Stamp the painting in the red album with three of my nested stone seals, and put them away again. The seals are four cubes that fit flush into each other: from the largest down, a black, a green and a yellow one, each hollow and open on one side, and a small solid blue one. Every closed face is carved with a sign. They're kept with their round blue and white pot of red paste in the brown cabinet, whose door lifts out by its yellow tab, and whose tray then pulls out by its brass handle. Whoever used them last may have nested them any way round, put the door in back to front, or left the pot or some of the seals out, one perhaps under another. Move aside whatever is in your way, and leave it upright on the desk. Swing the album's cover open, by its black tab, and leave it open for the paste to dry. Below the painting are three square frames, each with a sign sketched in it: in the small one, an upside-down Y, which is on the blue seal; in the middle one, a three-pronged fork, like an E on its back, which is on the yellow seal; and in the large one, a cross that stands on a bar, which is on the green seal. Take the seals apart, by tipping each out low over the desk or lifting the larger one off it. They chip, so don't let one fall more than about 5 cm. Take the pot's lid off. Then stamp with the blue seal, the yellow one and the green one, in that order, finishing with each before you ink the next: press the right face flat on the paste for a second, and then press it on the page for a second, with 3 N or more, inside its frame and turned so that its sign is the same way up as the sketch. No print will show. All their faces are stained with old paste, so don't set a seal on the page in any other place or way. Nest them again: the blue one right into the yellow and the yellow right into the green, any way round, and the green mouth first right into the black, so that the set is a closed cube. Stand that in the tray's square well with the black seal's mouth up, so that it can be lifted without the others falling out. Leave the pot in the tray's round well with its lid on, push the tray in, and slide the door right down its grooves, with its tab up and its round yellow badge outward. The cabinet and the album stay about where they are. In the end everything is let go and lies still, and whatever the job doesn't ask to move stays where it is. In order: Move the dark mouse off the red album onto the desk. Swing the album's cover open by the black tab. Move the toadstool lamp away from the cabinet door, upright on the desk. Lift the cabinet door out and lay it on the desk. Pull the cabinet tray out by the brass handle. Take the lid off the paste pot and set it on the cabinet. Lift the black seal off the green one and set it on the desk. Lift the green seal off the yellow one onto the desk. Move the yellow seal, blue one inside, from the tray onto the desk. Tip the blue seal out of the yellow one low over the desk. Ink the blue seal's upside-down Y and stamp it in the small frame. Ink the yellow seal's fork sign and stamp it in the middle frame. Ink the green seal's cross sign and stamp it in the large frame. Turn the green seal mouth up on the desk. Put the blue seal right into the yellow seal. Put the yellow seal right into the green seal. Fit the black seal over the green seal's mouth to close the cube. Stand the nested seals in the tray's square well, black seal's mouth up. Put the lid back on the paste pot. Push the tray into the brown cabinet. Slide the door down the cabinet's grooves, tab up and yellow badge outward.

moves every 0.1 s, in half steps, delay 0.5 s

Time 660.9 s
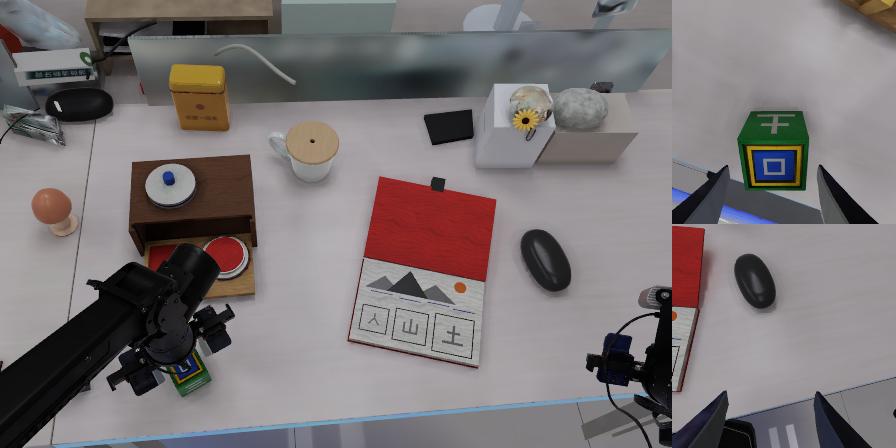C560 R610677312510576564599499485059 L462705311499600501584500554062

L486464493498502500509
L476454496498504498509
L450468498492510495515
L432484499486514495510
L442494500486514495505
L444496502486516495500
